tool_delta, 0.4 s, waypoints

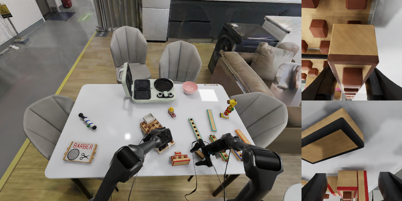R 278 840 350, -61 79 -6, 12 1 -99, 59. L 17 819 488, -35 78 51, -82 1 -57, 31. Camera 875, 2 73 69, 100 -2 0

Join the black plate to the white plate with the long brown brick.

R500500500500500500499 L499502499499500499486
